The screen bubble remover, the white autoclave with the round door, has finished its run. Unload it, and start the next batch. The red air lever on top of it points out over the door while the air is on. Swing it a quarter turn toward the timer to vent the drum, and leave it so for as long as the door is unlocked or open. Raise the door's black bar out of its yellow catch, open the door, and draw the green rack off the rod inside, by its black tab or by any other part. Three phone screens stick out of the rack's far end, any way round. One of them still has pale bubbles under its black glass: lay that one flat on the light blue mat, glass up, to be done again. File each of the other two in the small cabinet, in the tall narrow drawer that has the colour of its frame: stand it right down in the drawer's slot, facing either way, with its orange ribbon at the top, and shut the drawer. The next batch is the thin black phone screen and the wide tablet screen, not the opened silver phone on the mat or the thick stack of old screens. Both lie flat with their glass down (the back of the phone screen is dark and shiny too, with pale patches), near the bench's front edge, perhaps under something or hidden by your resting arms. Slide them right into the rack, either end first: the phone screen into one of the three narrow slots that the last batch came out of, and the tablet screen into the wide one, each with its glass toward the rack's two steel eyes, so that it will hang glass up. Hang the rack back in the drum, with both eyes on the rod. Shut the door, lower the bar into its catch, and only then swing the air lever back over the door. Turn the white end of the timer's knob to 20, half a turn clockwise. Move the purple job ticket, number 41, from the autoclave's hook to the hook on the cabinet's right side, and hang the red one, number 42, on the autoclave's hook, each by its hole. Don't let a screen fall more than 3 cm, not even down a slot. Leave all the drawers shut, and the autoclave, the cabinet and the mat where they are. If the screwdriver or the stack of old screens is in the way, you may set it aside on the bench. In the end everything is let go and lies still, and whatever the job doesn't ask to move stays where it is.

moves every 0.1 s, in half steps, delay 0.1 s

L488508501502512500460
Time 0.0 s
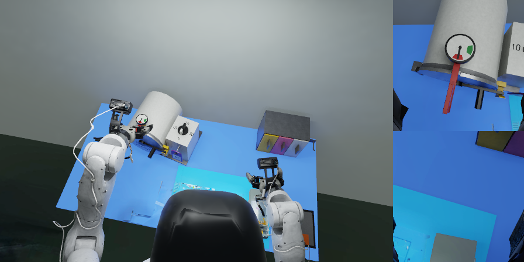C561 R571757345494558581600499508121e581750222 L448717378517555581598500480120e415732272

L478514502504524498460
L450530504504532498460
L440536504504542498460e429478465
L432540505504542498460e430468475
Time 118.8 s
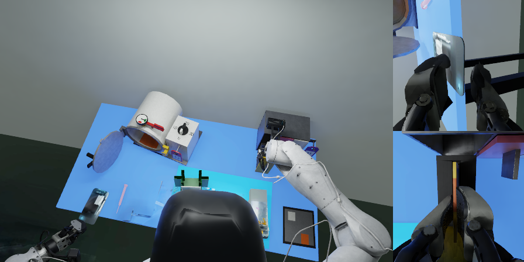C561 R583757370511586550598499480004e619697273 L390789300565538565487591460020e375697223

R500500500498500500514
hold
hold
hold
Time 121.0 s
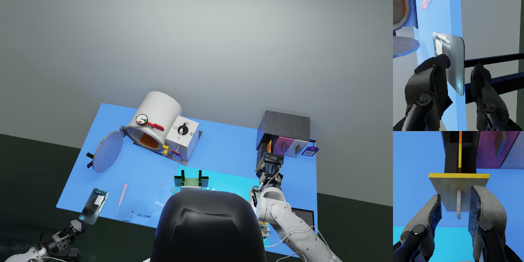C561 R578756352518544588598499480028e617727237 L390789300565538565487591460020e375697223

R518534555e444552508
R525502572
R524498576
R522496577
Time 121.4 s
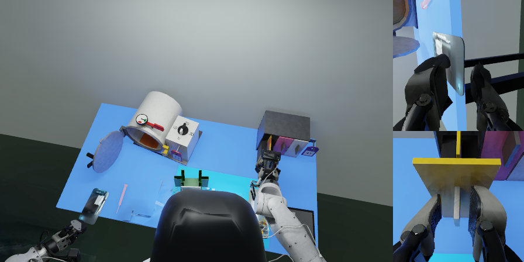C561 R581763363518541589598499480028e607736238 L390789300565538565487591460020e375697223

R518498575e466514553
R515498561e469512540
R513498545
R512496533
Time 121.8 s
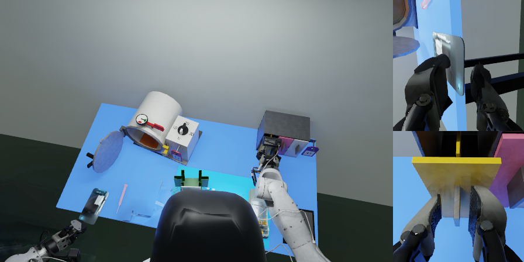C561 R584763377518541589598499480028e602738247 L390789300565538565487591460020e375697223

R510496527
R505496516
R502496506
hold
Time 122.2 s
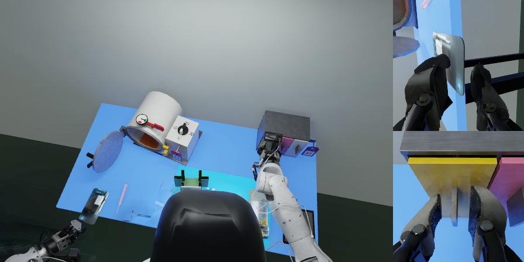C561 R585763381519541589598499480028e601738250 L390789300565538565487591460020e375697223

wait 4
R496490474500500500492
R490482451500500500492
R478476423498496500491
R471472408498494498495
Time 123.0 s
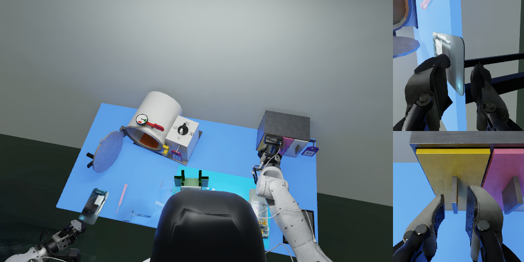C561 R583759372519541589598499480020e605737245 L390789300565538565487591460020e375697223

R442472418493472490500
R417478432487450487500e545468461
R407476439485442485500e542466475
R409474440487444485500
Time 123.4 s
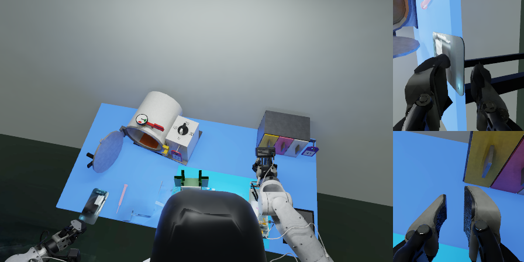C561 R570755359499546589600492505017e612732237 L390789300565538565487591460020e375697223

R406468443487444487500
R402466445485444489500
R396458445487442493500
R392456448488442495500
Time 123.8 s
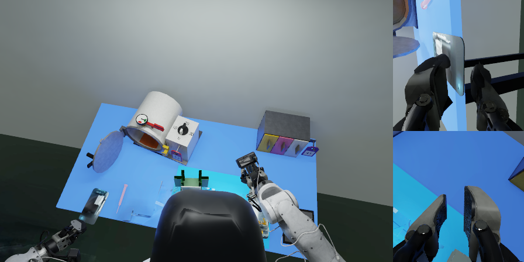C561 R550749347468556576588487546017e618726239 L390789300565538565487591460020e375697223

R390458450488444495500
R384458454488444495500
R389466460487444491500
R393474466487444487500
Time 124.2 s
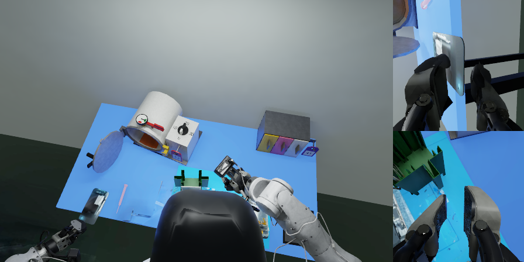C561 R527742336443565551561491579017e614726252 L390789300565538565487591460020e375697223

R404484471487446481500
R410492473486448477500
R422498478488452475500
R432502479488456473500e443438596
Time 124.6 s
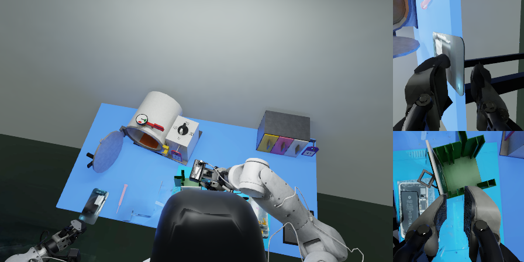C561 R506740328440579516521495598017e600722274 L390789300565538565487591460020e375697223

R451504486490468477500e462432577
R468504494495476480500
R486504497497488490500
R494502498e497486510
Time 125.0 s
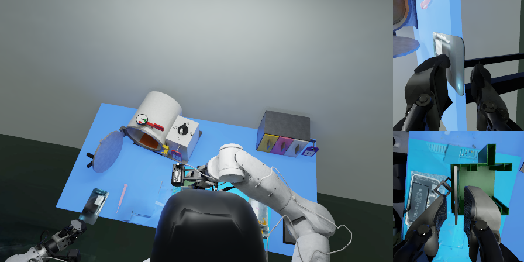C561 R499740325448585502503499600017e593714286 L390789300565538565487591460020e375697223

Re504490504
hold
hold
hold
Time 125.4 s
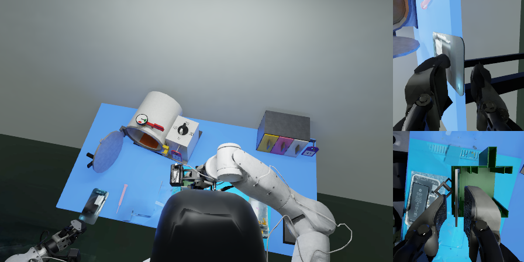C561 R498740325449586502502499600017e593713286 L390789300565538565487591460020e375697223

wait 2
R504518500
R506536500
R504544498e520490495
R502540498e520480501
R506536502
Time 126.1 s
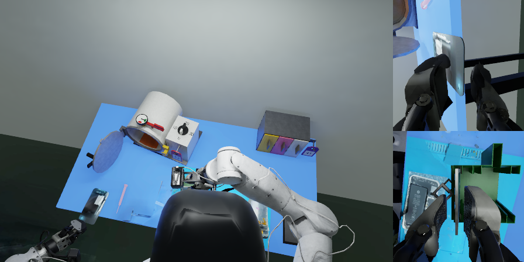C561 R498747325448586502502500600017e595713285 L390789300565538565487591460020e375697223

R504534502
R500520498e506490502
R500508498e506486504
hold
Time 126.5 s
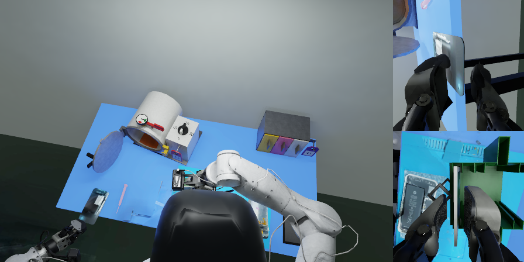C561 R499752325449586501502500600017e596712285 L390789300565538565487591460020e375697223

hold
hold
R500500500500500500493
R500500500500500500493
R500500500500500500490
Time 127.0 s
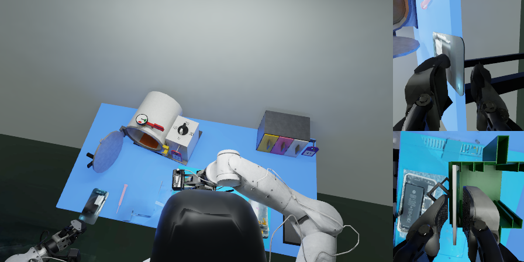C561 R499752325449586502502499600013e597711285 L390789300565538565487591460020e375697223

R500500500500500500492
R500500500500500500494
hold
hold
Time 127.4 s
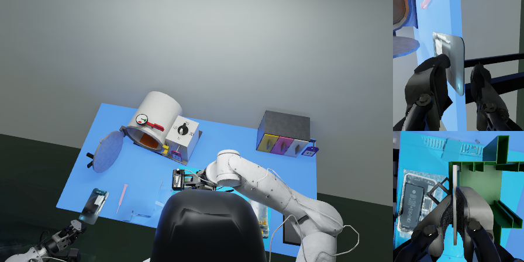C561 R499752325449586502502499600003e597710286 L390789300565538565487591460020e375697223

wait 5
R500472500
R500446500
R498420502
R496410502e506430526
R496398504e506416528
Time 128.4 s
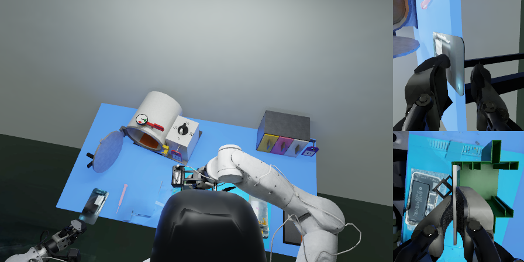C561 R499739324448586500503501600003e597704288 L390789300565538565487591460020e375697223

R502394506
R517408513516500503498
R532422522531502508498
R562468530547502509498e588476443
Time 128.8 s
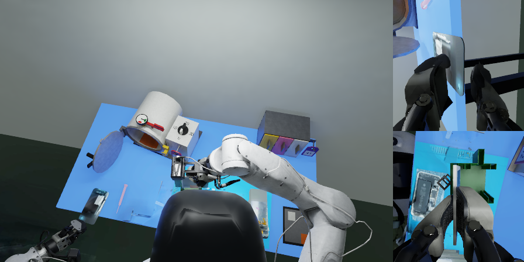C561 R501723326448585507503494600003e601694289 L390789300565538565487591460020e375697223

R583502534559502510498e610500410
R606550522556506500498
R607576510550506496498
R596598491541510491498
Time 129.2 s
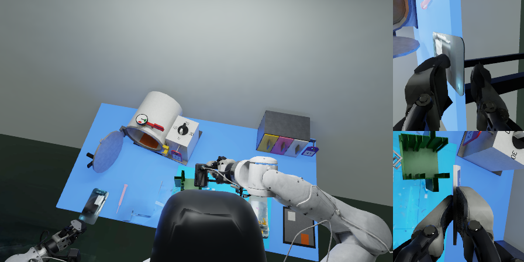C561 R521726335445570546508449586003e620695269 L390789300565538565487591460020e375697223

R586614476535514487498
R567622457529516488498
R562628449523520488498
R548624440519520491498
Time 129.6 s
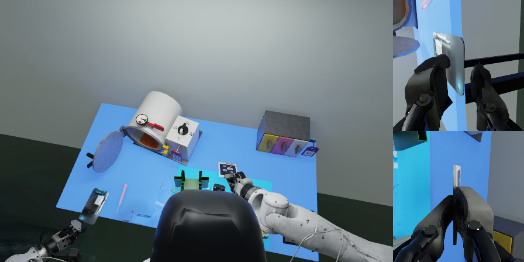C561 R536744333458560568513429570003e629699251 L390789300565538565487591460020e375697223

R542622439517520491498
R523604452508512495498e492542475
R510590469500506498498e489540485
R503556492
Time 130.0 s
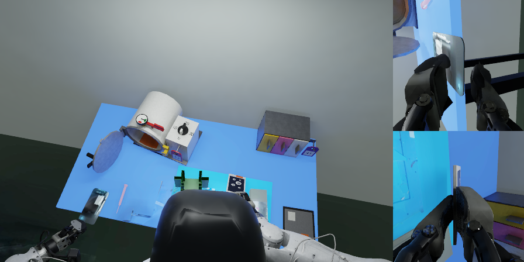C561 R543765325469552579516421559003e630705244 L390789300565538565487591460020e375697223

R500538494
R498516498
R498506498
hold
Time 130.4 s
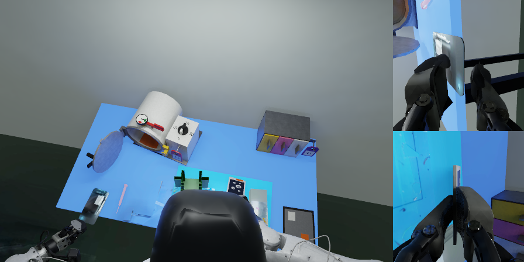C561 R544771324470553579517421559003e629708243 L390789300565538565487591460020e375697223

hold
R498500500500500500522
R498500500500500500522
R500500500500500500517
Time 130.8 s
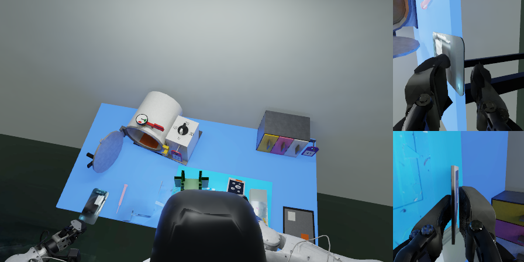C561 R543772324470553579517421559014e628708243 L390789300565538565487591460020e375697223

hold
hold
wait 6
R497518490
R495534480
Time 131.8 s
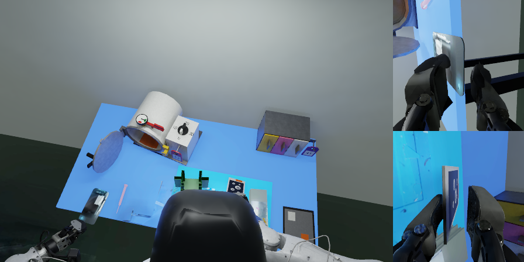C561 R543772324470552580517421558024e628709243 L390789300565538565487591460020e375697223

R492548473
R490550475
R493546480
R493542484
